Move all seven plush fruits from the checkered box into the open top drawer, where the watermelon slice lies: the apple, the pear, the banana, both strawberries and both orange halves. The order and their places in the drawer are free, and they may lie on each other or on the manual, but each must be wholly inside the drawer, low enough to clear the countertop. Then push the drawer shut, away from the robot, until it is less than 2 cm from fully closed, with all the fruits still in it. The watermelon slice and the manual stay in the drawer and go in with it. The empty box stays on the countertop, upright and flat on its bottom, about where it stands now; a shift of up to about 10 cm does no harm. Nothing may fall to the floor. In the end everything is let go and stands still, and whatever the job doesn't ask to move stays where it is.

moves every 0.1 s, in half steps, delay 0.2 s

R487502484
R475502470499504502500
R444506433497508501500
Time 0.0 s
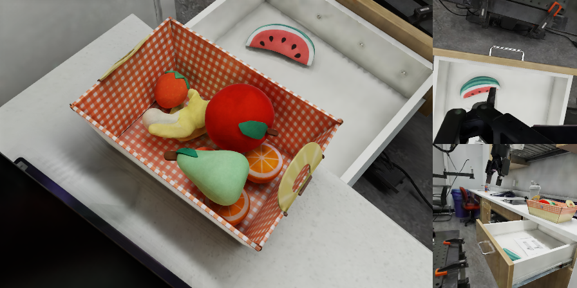C564 R565586388517598512582493444088e638485458

R419508400495514502500
R399512374495520502500
R390518357493524502500
R385520349493528502500
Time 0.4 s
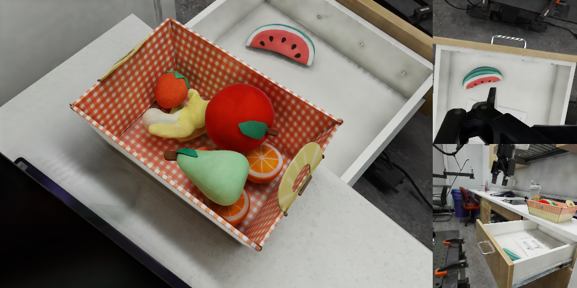C564 R559586381515598510581493441088e633485452

R384520347492530504500
R384518347492532504500
R383516348490532503500
R385514349490532503500
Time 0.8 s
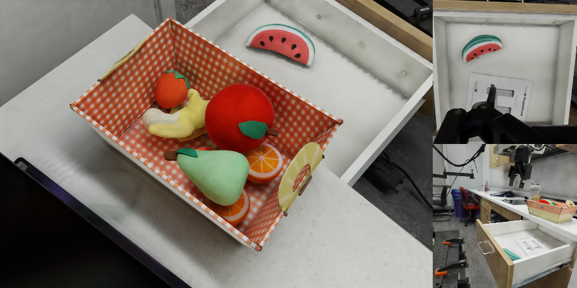C564 R543588362514599505573493432088e618486438

R386514352490530503500
R392512358490528503500
R398512365490524503500
R410512380493520502500
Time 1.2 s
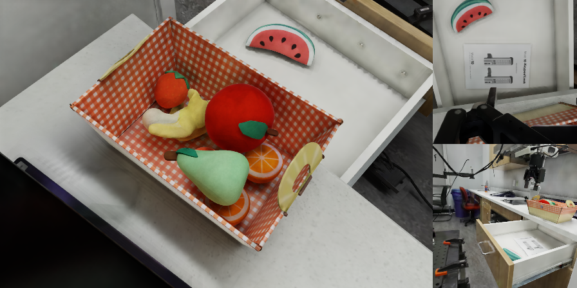C564 R527590343511599499563492423088e605492424

R420510392493518502500
R437508411496514500500
R448504426497512497500
R464500442499508497500
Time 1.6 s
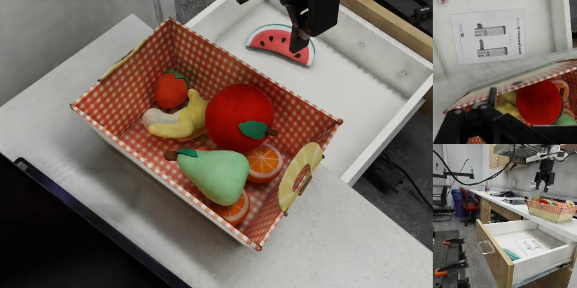C564 R514591328508600494556491418088e595500413

R474498454500508496500
R486498469500506496500
R495498479500504496500
R499498487
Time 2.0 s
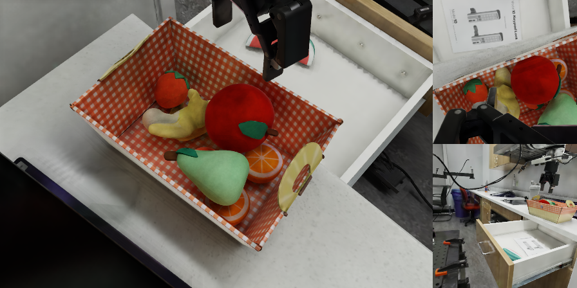C564 R508592321507600493554491416088e590507408

R503498491
R505498493
R507498494
R504498495
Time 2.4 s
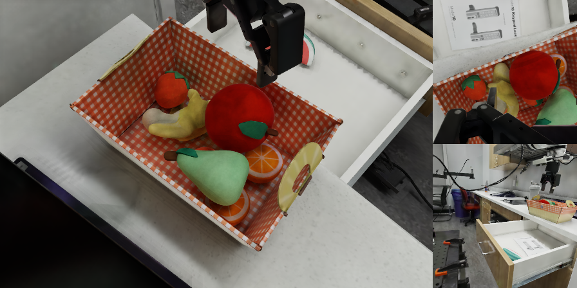C564 R507592319507600493554491416088e589508406

R501500496
R501500498
hold
hold
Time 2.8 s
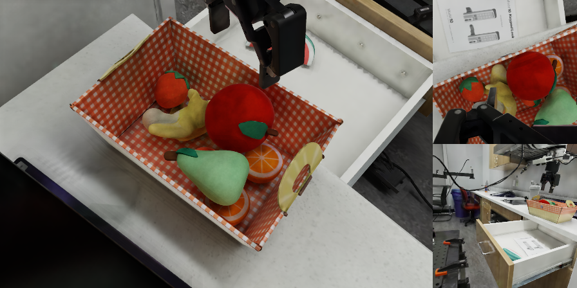C564 R508592319509599493553489416088e588509406

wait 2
R500520489499502504500
R498538478498502506500
R496566471498502510500
R495590466499502515500
R494588475498502516500
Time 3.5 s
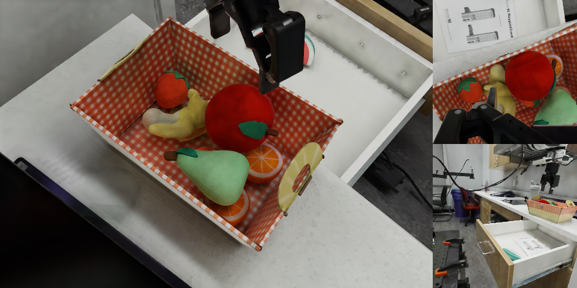C564 R508594317508599493552489415088e588510405

R497590486499502515500
R494588498501500513500
R492578505503500510500
R490572509503500510500
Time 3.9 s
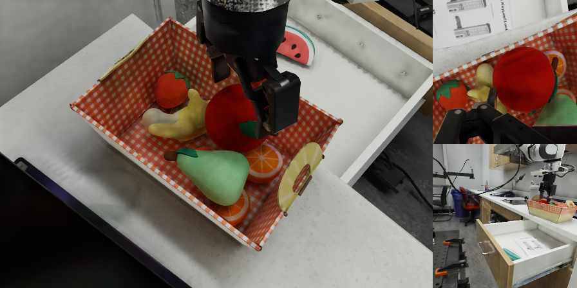C564 R509607312505599491551489414088e587513402

R491554507503498510500
R493540508501498509500
R493526508501498509460
R495516509501498509460
